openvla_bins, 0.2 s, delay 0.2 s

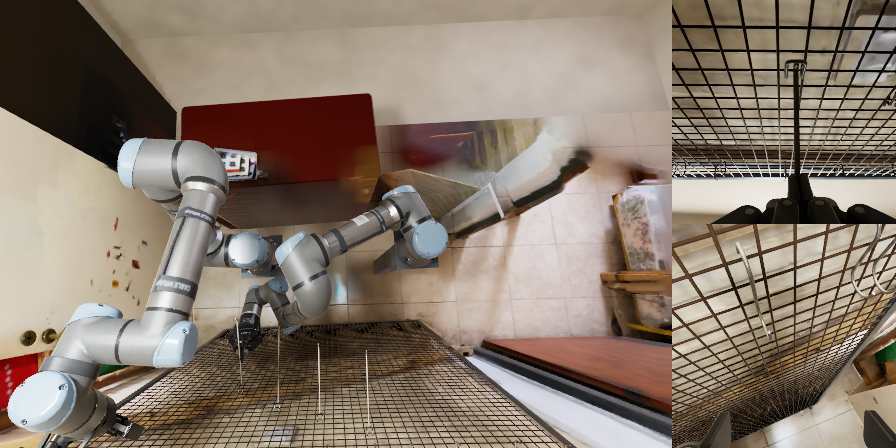R -481 438 734, -17 59 79, -94 -34 6, 88. L -326 458 1149, 3 54 -84, 100 -3 2, 4. Camera 2401, 0 -20 -98

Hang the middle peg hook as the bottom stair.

128 128 128 128 128 128 255 128 132 126 128 128 128 1
